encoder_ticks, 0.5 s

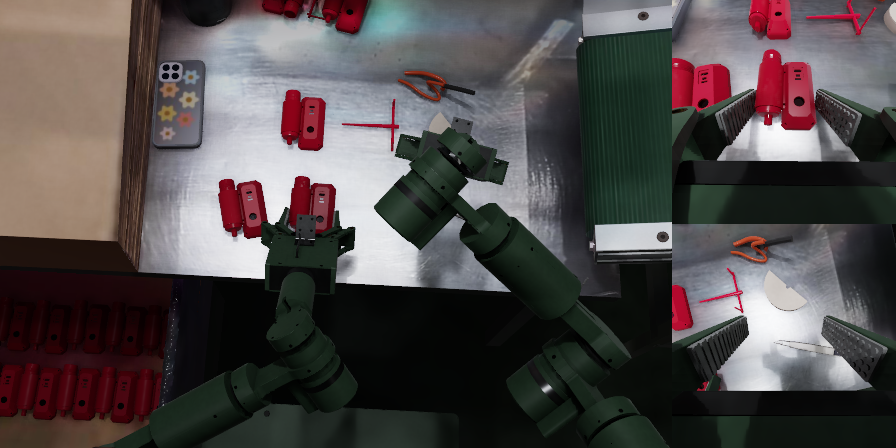R joints 148 -110 45 70 10 -111 -118, 539 -171 99, 38 -9 -92, -23 -97 0, 84. L joints -86 -121 155 -83 53 88 -56, 470 32 15, 67 -1 -74, -1 -100 0, 69. Camera 68 -27 1157, 33 2 -95, 5 -100 0
3732,799,2562,2840,2162,779,707,84,1069,666,3815,1101,2655,3044,1413,69

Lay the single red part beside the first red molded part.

3723,788,2579,2839,2138,777,692,85,1071,668,3816,1100,2655,3043,1412,64
